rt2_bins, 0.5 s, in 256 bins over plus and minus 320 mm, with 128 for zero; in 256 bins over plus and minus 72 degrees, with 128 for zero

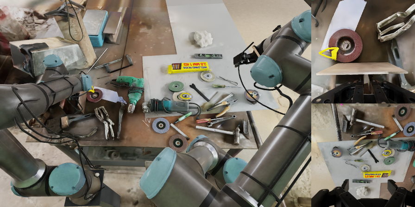R 371 -389 434, 48 0 -88, 1 100 1, 87. L 488 454 65, 0 0 -100, -100 -6 0, 13. Camera -160 -17 969, 55 0 -83, -2 -100 -1

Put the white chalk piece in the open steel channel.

0 128 128 128 128 128 128 2 128 128 119 128 128 128 255
